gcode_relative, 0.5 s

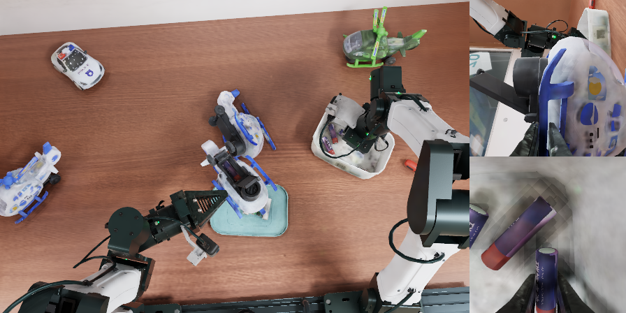R 391 -270 17, 18 12 -98, 78 -62 7, 14. L 223 49 169, 38 -92 -4, -4 3 -100, 5. Camera 54 33 900, 32 -2 -95, -6 -100 0

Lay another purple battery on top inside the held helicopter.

T1 G91 G1 X0.4 Y2.9 Z41.8 A-0.6 B-1.9 C-0.4 S9.2
T2 G91 G1 X0.0 Y0.0 Z0.0 A0.0 B0.0 C0.0 S0.0
